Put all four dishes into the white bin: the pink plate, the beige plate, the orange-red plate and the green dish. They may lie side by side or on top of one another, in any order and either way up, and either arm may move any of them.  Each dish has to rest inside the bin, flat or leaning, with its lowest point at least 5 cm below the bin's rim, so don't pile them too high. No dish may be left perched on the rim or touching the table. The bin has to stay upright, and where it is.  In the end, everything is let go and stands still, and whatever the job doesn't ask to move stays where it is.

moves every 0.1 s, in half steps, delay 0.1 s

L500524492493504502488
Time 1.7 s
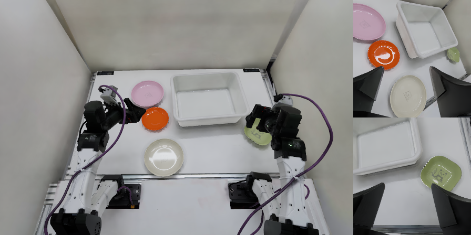C559 R587683358498551586598518492087 L459674364550529582580449469086

L499546483489508503488
L500574473482512505479
L500588467481516507487
L502578467483518507491
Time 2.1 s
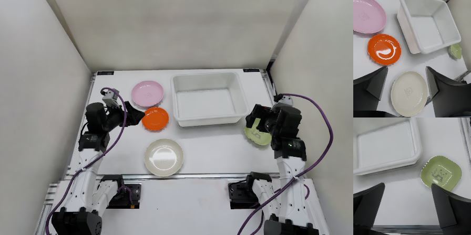C559 R587683358498551586598518492087 L459682362551535579580448472068

L505576464483520507487
L506576463483522507488
L506582463483522507491
L506590463481522507487
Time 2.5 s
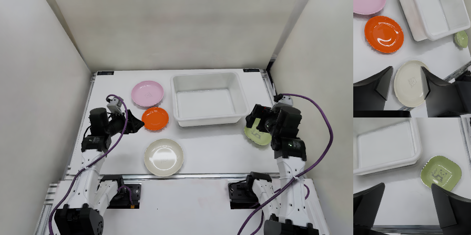C559 R587683358498551586598518492087 L459694357554544571580447472051

L506590463479524505488
L506586463480524504492
L508584464482524505489
L509578465483522504489
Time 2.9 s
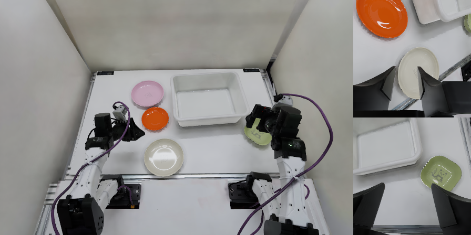C559 R587683358498551586598518492087 L459709352558555561580446472038

L510568468487520502492
L510554474490520502500
L510532482496516499500
L511520491499514499500
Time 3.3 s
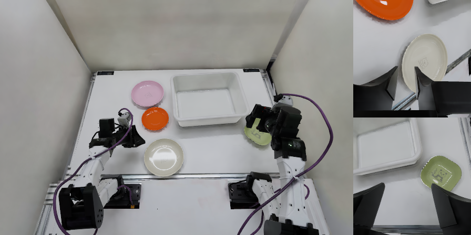C559 R587683358498551586598518492087 L459720347560562551580446473029

L512518492500514497500
L512518492500514497500
L511518491500512497500
L512514492500512497500
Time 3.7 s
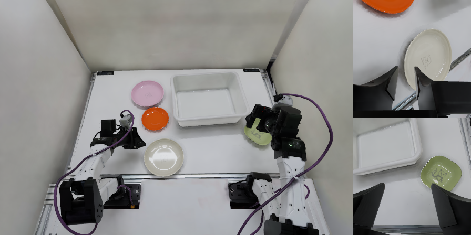C559 R587683358498551586598518492087 L459724346560564547580446473029

L512510495503512497500
L512510495501512496500
L514510494500512497500
L514506494501512496500
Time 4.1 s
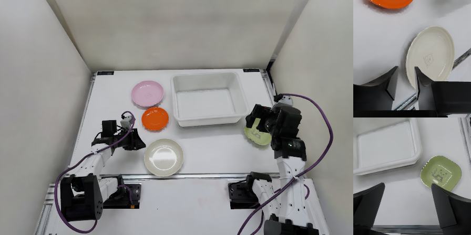C559 R587683358498551586598518492087 L459727346560566545580446473029

L515502495503512497500
L513498498504510496500
L513496498504510496500
L511496497504508496500
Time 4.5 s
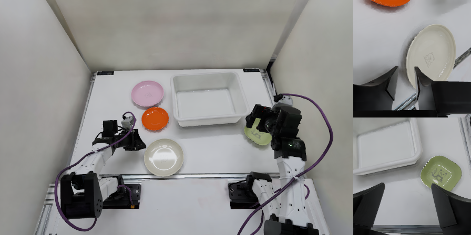C559 R587683358498551586598518492087 L459728345561567543579446473029

L511496497504508496500
L511496497504508496500
L510496498503506497500
L506496500
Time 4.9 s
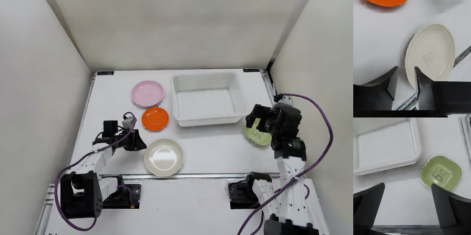C559 R587683358498551586598518492087 L460728345562565543578445470029

hold
hold
hold
hold
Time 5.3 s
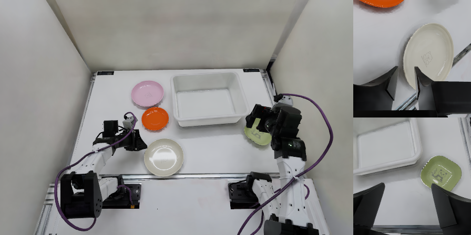C559 R587683358498551586598518492087 L461727345564565542577445468029

L508528497
L518556495
L524572492
L517556499
L508528518506490503500
